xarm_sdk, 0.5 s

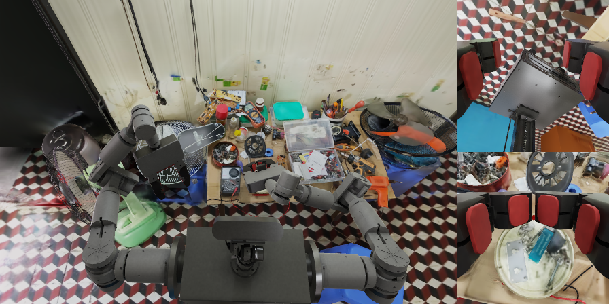R 548 -76 103, 69 12 -71, 27 -96 11, 2. L 377 304 173, -16 -10 -98, 51 -86 0, 106. Camera -133 34 1333, 52 2 -85, 3 -100 -1
right.set_servo_cartesian([548.2, -75.8, 103.3, 171.3, -43.9, 22.0])
right.set_gripper_position(16)
left.set_servo_cartesian([377.3, 303.9, 173.3, 179.7, 10.6, 30.5])
left.set_gripper_position(850)

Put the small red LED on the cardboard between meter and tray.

right.set_servo_cartesian([525.9, -64.9, 104.3, 166.3, -38.4, 35.0])
right.set_gripper_position(0)
left.set_servo_cartesian([377.2, 304.0, 173.2, 179.8, 10.7, 30.5])
